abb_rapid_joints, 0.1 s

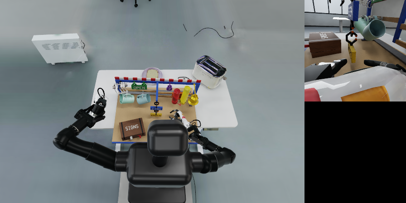R joints 20 -32 33 96 -61 -27 -2, 412 -95 109, 23 97 -6, 97 -22 6, 31, tips -44 118 188, -51 177 199, -51 123 149, -71 125 142, -93 128 136. L joints -139 68 54 -109 73 -32 27, 378 392 247, -20 4 -98, 96 20 -19, 60, tips -1 124 174, 2 205 183, 17 140 131, 32 150 122, 53 158 115. Camera -172 33 1299, 51 1 -86, 3 -100 0
T_ROB_R: MoveAbsJ [20.2,-31.8,33.1,95.8,-61.5,-27.2,-2.1], vmax, fine, tool0;
T_ROB_R: g_MoveTo 31.1;
T_ROB_R: Set_thumb [-44.2,117.9,188.0];
T_ROB_R: Set_index [-51.1,176.7,198.9];
T_ROB_R: Set_middle [-51.1,123.1,148.6];
T_ROB_R: Set_ring [-71.4,124.5,142.0];
T_ROB_R: Set_little [-92.7,128.1,135.8];
T_ROB_L: MoveAbsJ [-138.7,68.0,54.1,-108.6,72.9,-32.1,26.6], vmax, fine, tool0;
T_ROB_L: g_MoveTo 60.2;
T_ROB_L: Set_thumb [-0.9,124.0,173.5];
T_ROB_L: Set_index [1.7,204.8,182.9];
T_ROB_L: Set_middle [16.6,140.1,131.2];
T_ROB_L: Set_ring [31.9,149.5,121.6];
T_ROB_L: Set_little [52.6,158.4,115.1];

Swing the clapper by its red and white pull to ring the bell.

T_ROB_R: MoveAbsJ [13.5,-33.8,38.3,100.2,-61.7,-31.1,-2.1], vmax, fine, tool0;
T_ROB_R: g_MoveTo 38.7;
T_ROB_R: Set_thumb [-44.1,118.2,187.9];
T_ROB_R: Set_index [-51.1,176.2,198.9];
T_ROB_L: g_MoveTo 62.9;
T_ROB_L: Set_thumb [-0.9,124.2,173.5];
T_ROB_L: Set_index [1.8,204.2,183.0];
T_ROB_L: Set_little [52.5,158.4,115.1];
